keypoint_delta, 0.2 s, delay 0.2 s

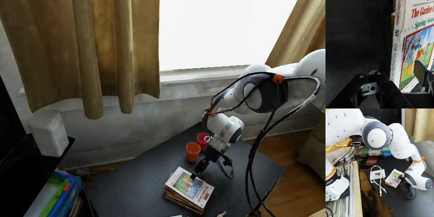R 203 832 571, -57 67 -47, -38 -73 -57, 49. Camera 872, 4 60 80, 100 -6 0

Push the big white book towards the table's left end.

R494499487502501504503510508
